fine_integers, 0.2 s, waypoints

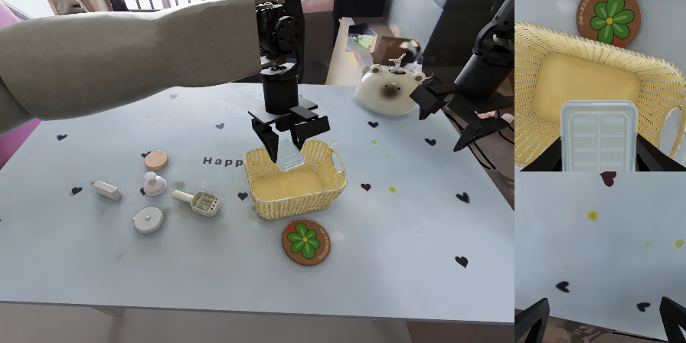R 527 -294 162, 0 0 -100, 96 28 0, 89. L 496 7 134, -26 -13 -96, -45 90 0, 52. Base. Head 0 51. Camera 159 62 492, 63 0 -78, 0 -100 0
52718,-29403,16208,-18807,-25145,-48,8910,49586,664,13350,6536,-27769,967,5181,0,0,0,0,8929

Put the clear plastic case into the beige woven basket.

52769,-29445,16242,-18877,-25091,-179,8910,48574,-3250,11131,5334,-28057,917,3209,-59,39,0,0,8928
